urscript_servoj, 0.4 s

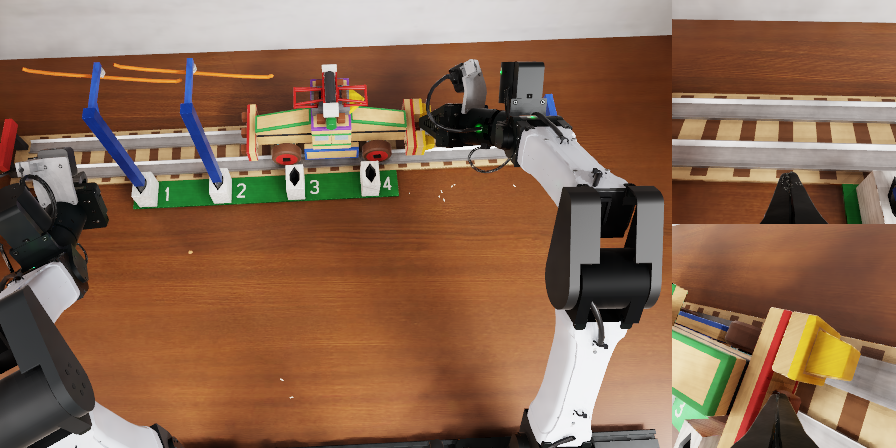R joints -1 127 89 -14 -42 3, 538 -149 82, 48 66 -58, 35 -75 -56, 0. L joints 28 104 47 27 21 12, 443 413 101, 88 5 -47, 6 -100 1, 0. Camera 29 22 899, 37 -1 -93, -4 -100 0
servoj([-0.0195, 2.2198, 1.5576, -0.2454, -0.7268, 0.0470]) # right
rq_move(255) # right
servoj([0.4841, 1.8189, 0.8226, 0.4631, 0.3605, 0.2107]) # left
rq_move(255) # left

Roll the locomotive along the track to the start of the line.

servoj([0.0908, 2.2138, 1.5086, -0.1568, -0.6684, 0.1693]) # right
